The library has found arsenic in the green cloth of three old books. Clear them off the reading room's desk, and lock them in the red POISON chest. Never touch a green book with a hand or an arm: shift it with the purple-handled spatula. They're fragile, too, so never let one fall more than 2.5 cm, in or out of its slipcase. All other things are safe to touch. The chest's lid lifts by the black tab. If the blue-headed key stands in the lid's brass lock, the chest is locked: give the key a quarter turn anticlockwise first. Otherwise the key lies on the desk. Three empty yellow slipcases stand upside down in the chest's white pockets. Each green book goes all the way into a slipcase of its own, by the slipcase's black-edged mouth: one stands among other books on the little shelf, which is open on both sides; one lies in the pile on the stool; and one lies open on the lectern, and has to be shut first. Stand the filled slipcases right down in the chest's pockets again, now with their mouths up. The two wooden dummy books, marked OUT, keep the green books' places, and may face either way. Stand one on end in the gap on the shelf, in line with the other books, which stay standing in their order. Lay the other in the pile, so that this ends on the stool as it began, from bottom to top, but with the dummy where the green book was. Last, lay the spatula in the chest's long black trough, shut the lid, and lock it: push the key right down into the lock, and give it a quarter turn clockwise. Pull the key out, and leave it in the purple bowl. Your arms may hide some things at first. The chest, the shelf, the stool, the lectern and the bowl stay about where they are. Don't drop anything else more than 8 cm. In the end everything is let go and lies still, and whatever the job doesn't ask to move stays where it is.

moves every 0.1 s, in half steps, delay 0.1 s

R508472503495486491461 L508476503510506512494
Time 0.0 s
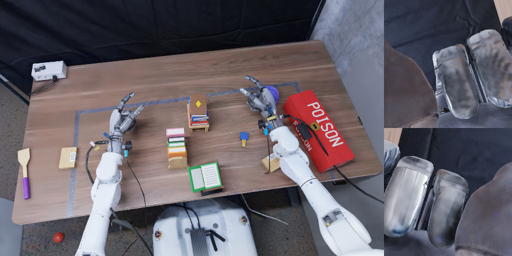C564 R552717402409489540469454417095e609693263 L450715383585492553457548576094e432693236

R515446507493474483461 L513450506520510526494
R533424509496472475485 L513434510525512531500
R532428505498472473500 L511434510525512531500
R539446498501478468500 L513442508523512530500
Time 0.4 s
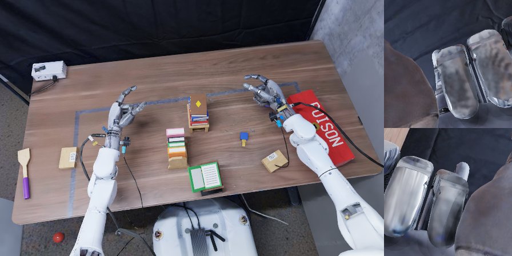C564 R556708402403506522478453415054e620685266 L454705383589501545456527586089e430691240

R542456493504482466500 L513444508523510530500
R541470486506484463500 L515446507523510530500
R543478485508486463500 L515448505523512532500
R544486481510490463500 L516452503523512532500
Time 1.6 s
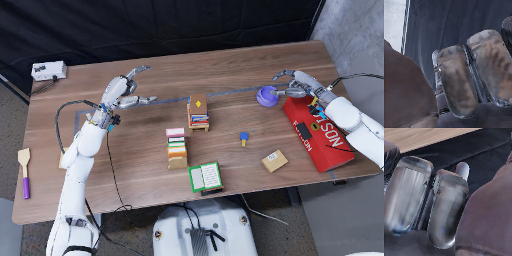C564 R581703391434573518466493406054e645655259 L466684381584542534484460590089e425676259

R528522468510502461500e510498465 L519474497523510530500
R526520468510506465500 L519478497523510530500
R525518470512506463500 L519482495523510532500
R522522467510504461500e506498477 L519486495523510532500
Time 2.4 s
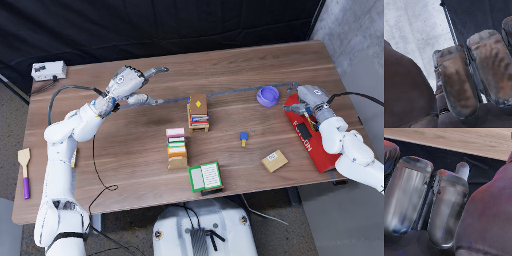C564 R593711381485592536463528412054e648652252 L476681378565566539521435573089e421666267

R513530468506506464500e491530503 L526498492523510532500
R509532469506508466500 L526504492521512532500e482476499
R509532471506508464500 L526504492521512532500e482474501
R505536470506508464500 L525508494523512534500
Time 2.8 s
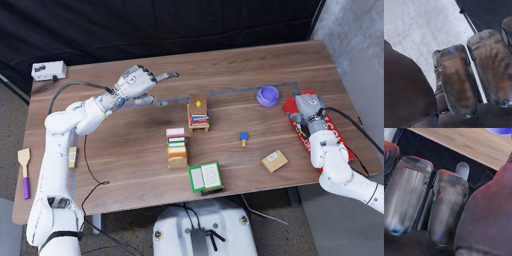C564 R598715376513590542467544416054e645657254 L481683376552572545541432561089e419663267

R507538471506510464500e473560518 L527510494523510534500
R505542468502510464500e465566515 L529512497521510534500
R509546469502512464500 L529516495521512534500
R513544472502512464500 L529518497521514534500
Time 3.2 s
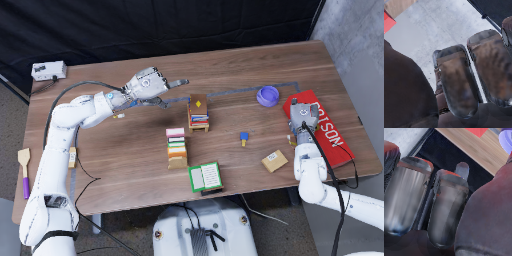C564 R600719371536582545474555421054e641666257 L486686376539576552559436549089e417660267

R512544474502512464500 L531518499521514532500
R514540476502512464500e450572482 L532518503521512532500
R514540476502514464500e447576465 L534522504521512532500
R525542472500518464500 L534524506521514534500
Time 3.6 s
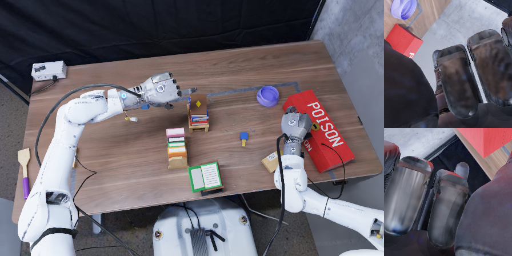C564 R602725367559567544484564425054e632679258 L491691376526576560577446535089e417658269

R523540473500518462500 L536526506521514534500
R518536477500516462500e433562463 L537524510521514532500
R516538476500516464500e428560458 L538526512519514532500
R523540471500518464500 L538530516519516533500
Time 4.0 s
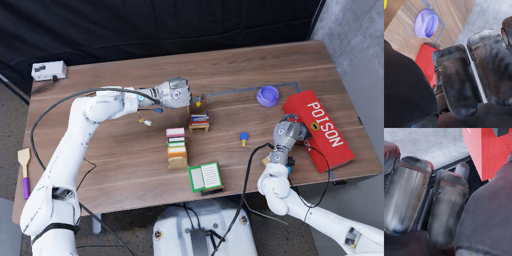C564 R604731363579547539494569427054e620691252 L496698378513572568590463522089e419657272

R525538474500518464500 L539528519519516533500
R515526484500512478500e445530477 L537526520517514529500
R509512495499506494500e466520472 L533522520514514525500
R511504496 L528518517513512520500
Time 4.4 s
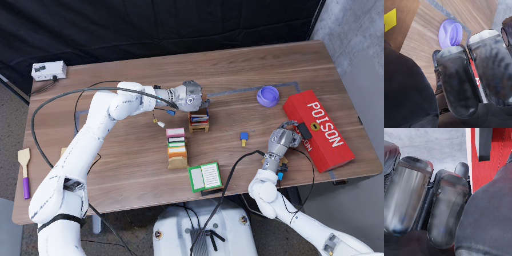C564 R606736359590531532501569428054e608698248 L501705382504565576598482510089e424655277

R509502497 L522512516510508516500
L516510513508506511500
Re487508480 L512510512506504511500
Re484508477 L511510510505504509500
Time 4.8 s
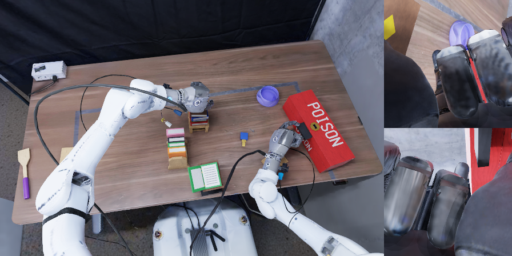C564 R606736359590531531501569428054e607699245 L505709385501560580600493503089e428653280

R507502495 L511508510505504509500
R504498499 L511508510505504509500
L511508510505504509500
L507504507503504505500
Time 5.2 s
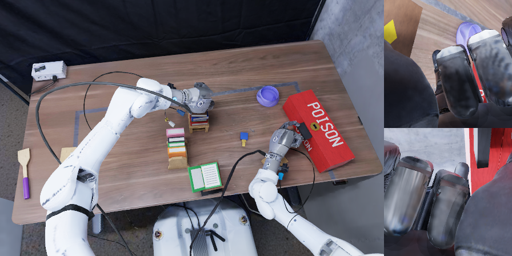C564 R607736358590531530500569428054e605700243 L506711386500558582600499501089e430652282

L506500503
Re492504489
Re491504490
hold
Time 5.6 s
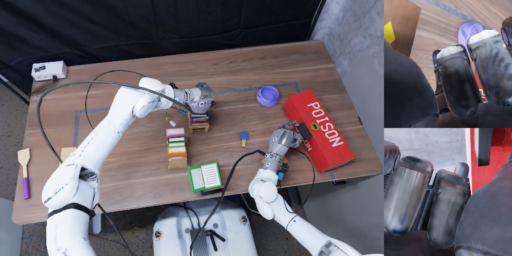C564 R607736358590531530500569428054e604700243 L507711387500557582600500500089e430652283

hold
hold
hold
hold
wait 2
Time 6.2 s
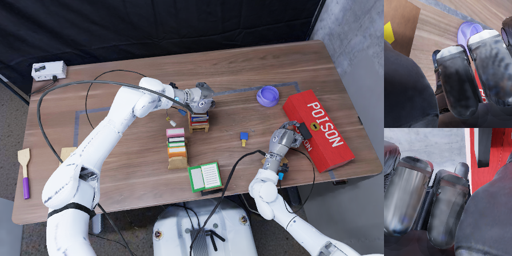C564 R607736358590531530500569428054e605700242 L507711387500557582600500500089e431653282

R513500504 L498530498
R525500508 L499560496
R527498507 L498564489
R529498507 L502538490
R535498510 L503510496
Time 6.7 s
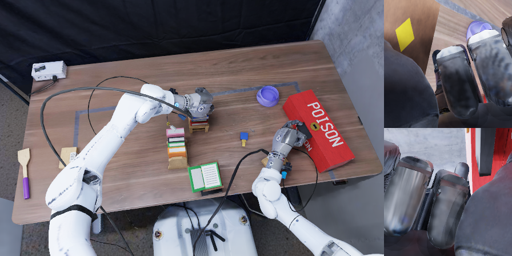C564 R610736360590531530500569428054e606700243 L506719386500557582600500500089e431655282

R535496510
R529496509
R517490505497500504500
R513482504497502508500
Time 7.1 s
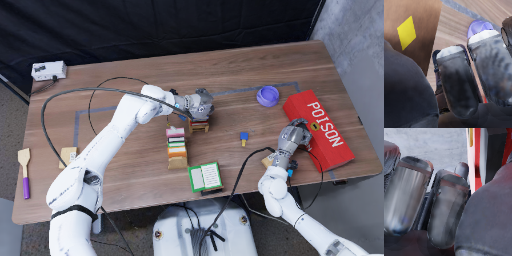C564 R616736361590532530500568427054e610698243 L506719386500557582600500500089e431656282

R510472504496504513500
R512466504493504517500
R517452507492504521500
R523444510492504523500
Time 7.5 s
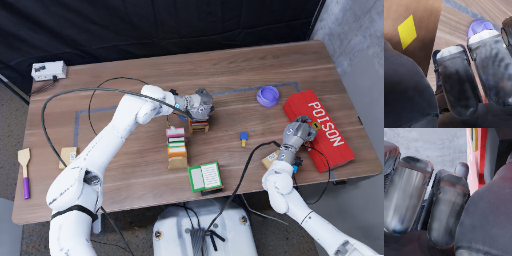C564 R618731362586545525490563423054e616695242 L506720386500557582600500500089e431656282

R528438513492506525500e539476494
R534438516490506527500e535476498
R540438517490506527500
R546436518492506525500
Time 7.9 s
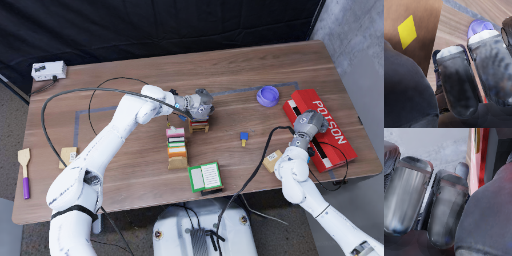C564 R624723364576563516475551418054e624690242 L506720386500557582600500500089e431656282

R549442520492506525500
R553446521490506525500
R557452522490506525500
R561454524490506525500e521474518
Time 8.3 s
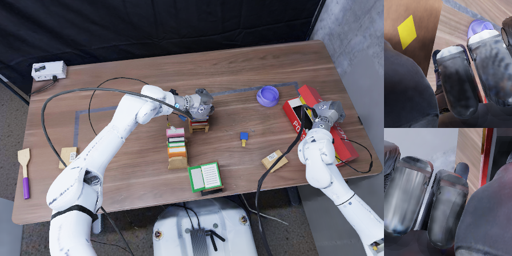C564 R632716366563578507464536414054e631683245 L506720386500557582600500500089e431656282

R563460525488506524500e517476521
R567466525488506524500
R571474526490506523500
R571480526490506523500
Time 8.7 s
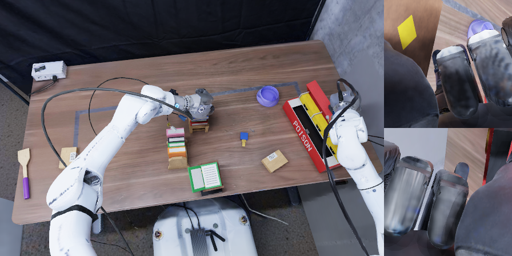C564 R641713370549587498458522412054e635678249 L506720386500557582600500500089e431656282

R567490523488504524500
R567496523486504524500e520456540
R567502523486504524500e519450544
R565508521486504524500
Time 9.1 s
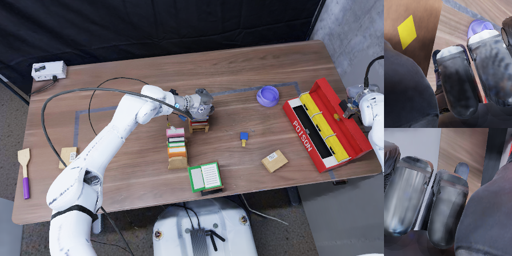C564 R654713374531594487454502411054e638671257 L506720386500557582600500500089e431656282

R558512520486502522500
R546512518489502518500
R532508513492502513500
R525508510494502511500e503470531
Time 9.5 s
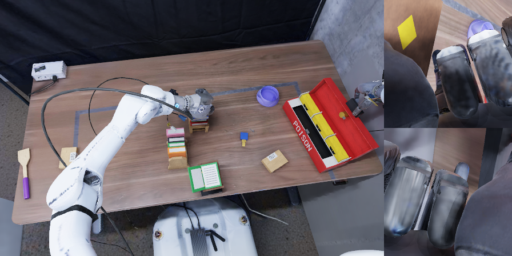C564 R662716377518596478454489412054e639664265 L506720386500557582600500500089e431656282

R521508509494500511500e503470529
R521508506494500509500
R513506506495502505500
R513504506497502506500
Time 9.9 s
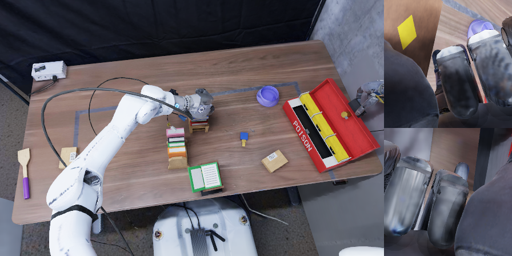C564 R665718378512596475455483412054e639661269 L506720386500557582600500500089e431656282

R511506506497500506500
R511506506497500508500
R511506506497500508500
R507502505
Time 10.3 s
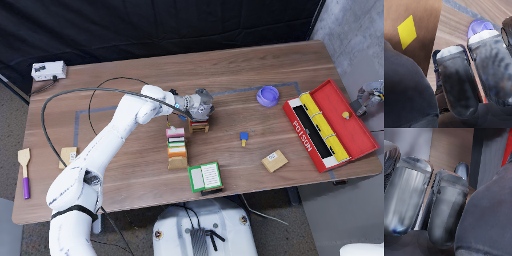C564 R667720379509596472456479413054e638659273 L506720386500557582600500500089e431656282

hold
hold
hold
hold
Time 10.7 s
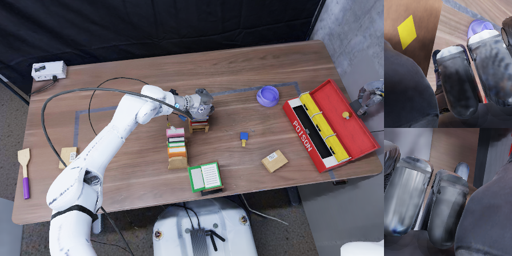C564 R668720379507596472456478413054e637658275 L506720386500557582600500500089e431656282

hold
L500500500500498500460
L500500500500498500460
L500500498500500500460
L500500498500500500460
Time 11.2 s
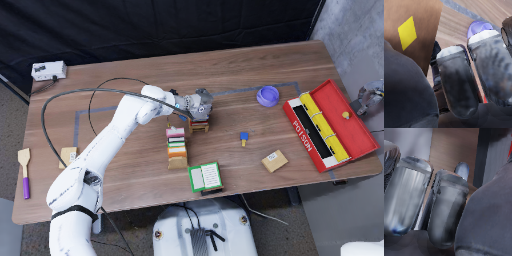C564 R668720379507596472456478413054e637658275 L507720386500557582600500500063e431656281

L500500500500500500460
L498500500500500500460
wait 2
L500492500
L500482500
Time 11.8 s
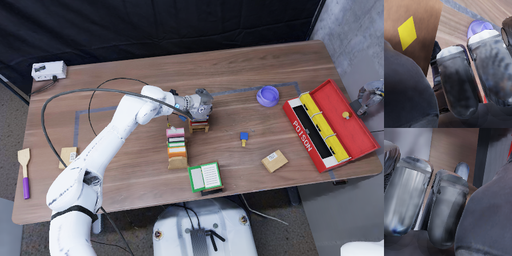C564 R668720379507596472456478413054e637658275 L507720386500557582600500500063e431655281

L489468506500496500490
L475458516502490500490
L455460527502484500490
L440468531500478500490
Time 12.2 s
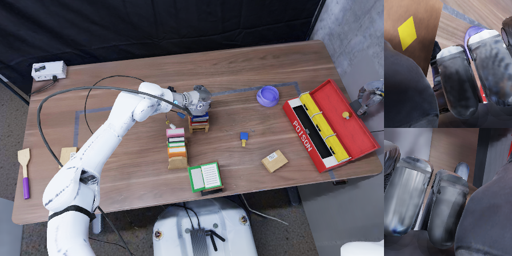C564 R668720379507596472456478413054e637658275 L503715387496558582600500505063e430654281

L443476529500480500490
L441482529502480500490
L434486530500476500490
L430488531500474500490
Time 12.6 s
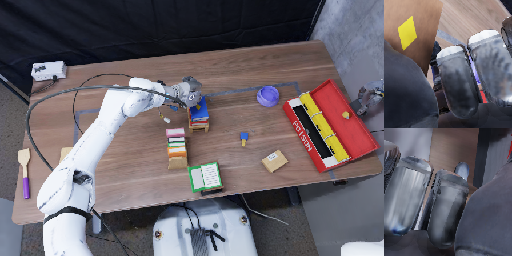C564 R668720379507596472456478413054e637658275 L492710393484557581598500519063e428653280

L437512528500478500490
L441536525500480500490
L446548521498482500490
L459558518498484500490
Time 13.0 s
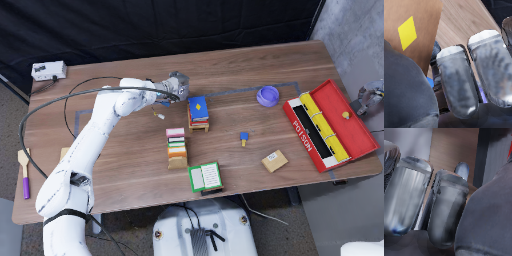C564 R668720379507596472456478413054e637658275 L479714399471557577594500535063e427655279

L471564516500488500490
L478574511500490500490
L485554504498494500490
L489556502498496498490
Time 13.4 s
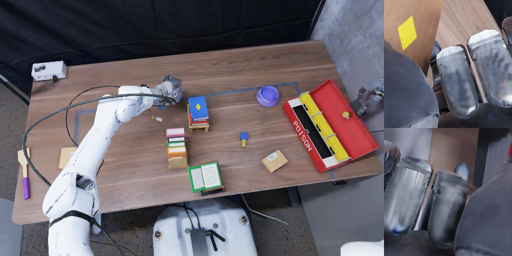C564 R668720379507596472456478413054e637658275 L473726401465557574591501542063e430659279

L490562509500494498490
L485576504498494500490
L494560499
L498546502500498500490
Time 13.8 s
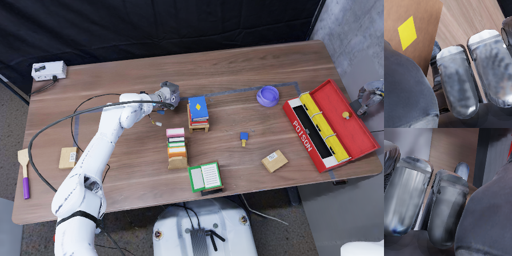C564 R668720379507596472456478413054e637658275 L470735403464557573590500544063e433662279

L499538504
L500540500
L500536498498498500490
L502528500
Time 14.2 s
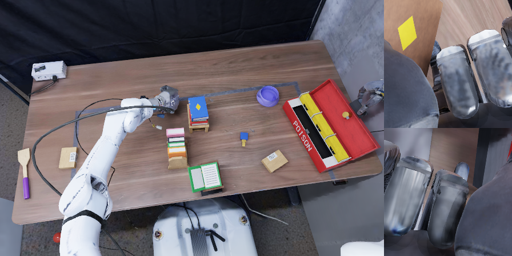C564 R668720379507596472456478413054e637658275 L469743403463557573589500546063e436664279

L504520501
L502518500
L502516502
L502518500
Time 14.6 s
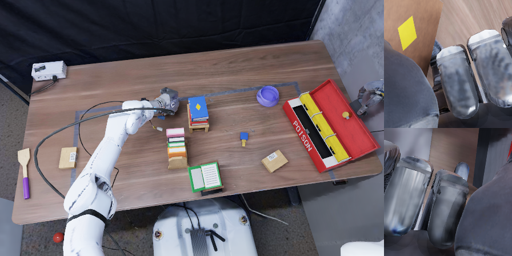C564 R668720379507596472456478413054e637658275 L469747404462558573589500546063e438665280

L502516500
L502510500
L502506500
hold
